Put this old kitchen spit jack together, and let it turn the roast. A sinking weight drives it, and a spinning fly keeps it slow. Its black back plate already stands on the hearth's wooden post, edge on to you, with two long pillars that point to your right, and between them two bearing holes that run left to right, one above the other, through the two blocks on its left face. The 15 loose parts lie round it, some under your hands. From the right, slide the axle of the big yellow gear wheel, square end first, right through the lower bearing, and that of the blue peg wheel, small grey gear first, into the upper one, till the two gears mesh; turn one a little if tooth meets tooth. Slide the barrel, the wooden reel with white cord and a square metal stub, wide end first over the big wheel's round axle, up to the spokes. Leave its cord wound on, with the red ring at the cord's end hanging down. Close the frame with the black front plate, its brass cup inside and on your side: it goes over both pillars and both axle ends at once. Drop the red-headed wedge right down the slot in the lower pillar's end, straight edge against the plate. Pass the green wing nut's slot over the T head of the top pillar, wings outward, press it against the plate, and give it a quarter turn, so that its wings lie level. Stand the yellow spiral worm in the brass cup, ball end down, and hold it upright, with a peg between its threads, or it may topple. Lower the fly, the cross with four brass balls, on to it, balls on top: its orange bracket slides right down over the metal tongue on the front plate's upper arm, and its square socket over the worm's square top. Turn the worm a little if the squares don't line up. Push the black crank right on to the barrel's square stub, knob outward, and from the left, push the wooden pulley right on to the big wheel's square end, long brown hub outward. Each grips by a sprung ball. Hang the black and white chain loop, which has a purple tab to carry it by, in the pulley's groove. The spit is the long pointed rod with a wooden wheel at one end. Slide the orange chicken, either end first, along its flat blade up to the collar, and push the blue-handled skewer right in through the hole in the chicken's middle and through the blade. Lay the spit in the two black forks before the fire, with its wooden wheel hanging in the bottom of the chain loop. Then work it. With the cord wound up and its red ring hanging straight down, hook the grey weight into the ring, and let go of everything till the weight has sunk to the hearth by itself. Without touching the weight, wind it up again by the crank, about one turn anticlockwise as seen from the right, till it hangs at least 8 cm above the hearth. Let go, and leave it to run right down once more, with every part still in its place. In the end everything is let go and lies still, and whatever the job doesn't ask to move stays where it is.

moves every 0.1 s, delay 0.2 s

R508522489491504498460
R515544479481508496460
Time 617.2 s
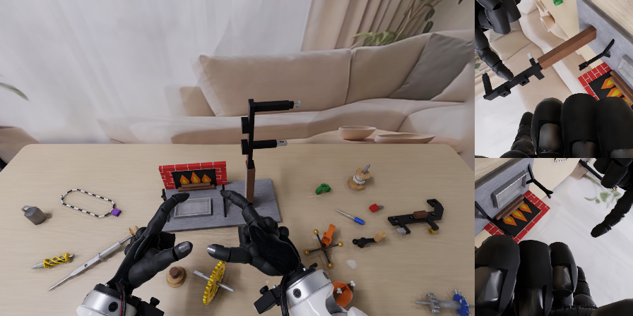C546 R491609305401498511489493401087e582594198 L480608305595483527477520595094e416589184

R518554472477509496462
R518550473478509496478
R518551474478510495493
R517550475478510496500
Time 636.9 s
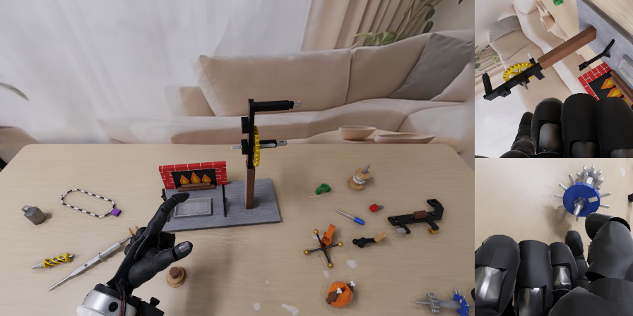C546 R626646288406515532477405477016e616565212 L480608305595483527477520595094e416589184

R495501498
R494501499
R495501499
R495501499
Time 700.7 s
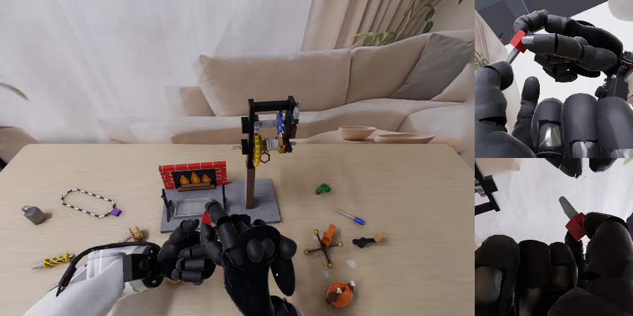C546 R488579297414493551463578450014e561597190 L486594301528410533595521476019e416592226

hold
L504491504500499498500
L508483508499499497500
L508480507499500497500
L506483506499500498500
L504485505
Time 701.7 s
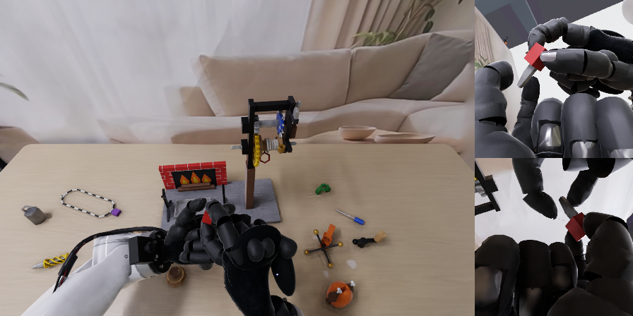C546 R488579297414493551463578450014e561597190 L490584305525409534596517476019e417592227

hold
hold
hold
L500500500500500500483
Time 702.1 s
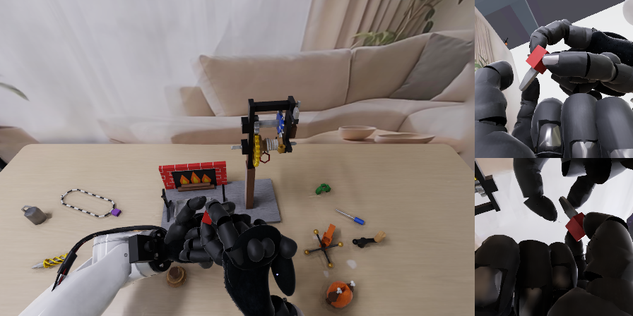C546 R488579297414493551463578450014e561597190 L490584305525409534596517476019e416592227

L500500500500500500483
hold
hold
hold
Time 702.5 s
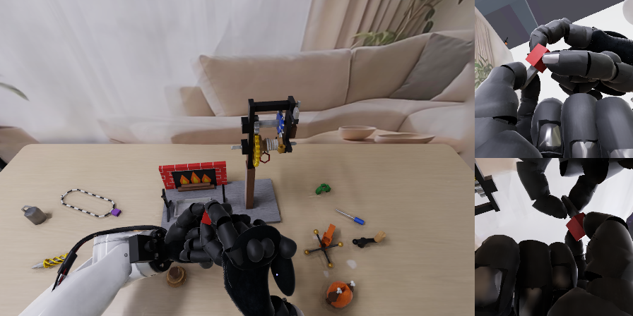C546 R488579297414493551463578449013e561597190 L490584305525409534596517476003e416592227

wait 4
R501499500500500500519
R501499500500500500519
R500500500500500500510
hold
hold
hold
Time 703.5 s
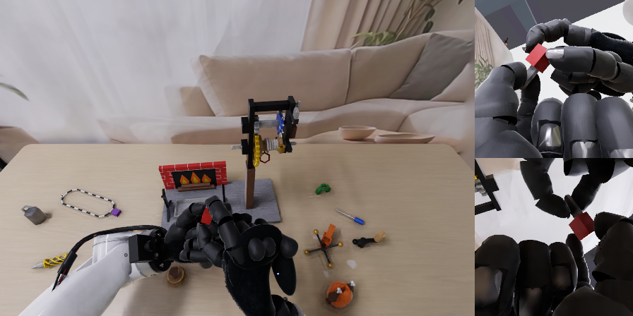C546 R489579297414492551463578450025e562597189 L490584305525409534596517476002e416592227

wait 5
R512501493
R523502486
R535501491501494494500
R540500498502487487500
R539495506503483482500
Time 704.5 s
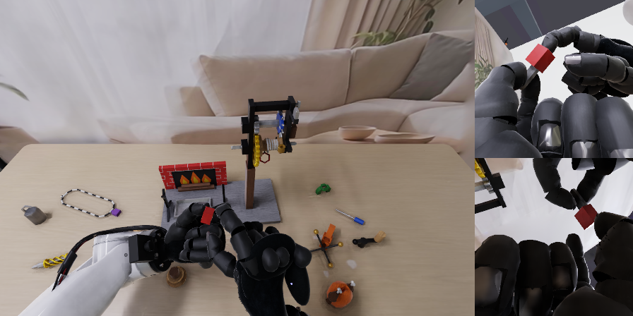C546 R495581293412495546468579447026e570594189 L490584305525409534596517476002e416592227

R532490509503481480500
R523484506503481479500
R515480503502481478500
R508476500500481477500
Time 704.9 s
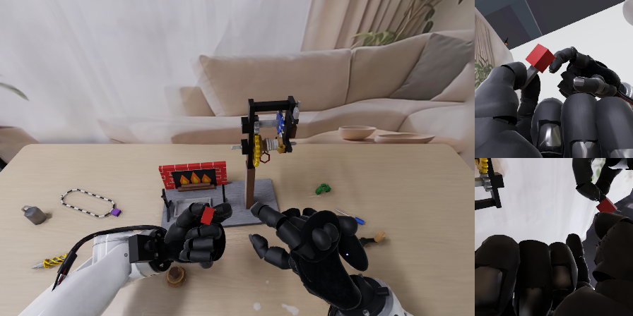C546 R508579295404521520506583445026e593586197 L490584305525409534596517476002e416592227

R504474499500482477500
R500474497500482477500
R499475498499482477500
R494479500500482477500
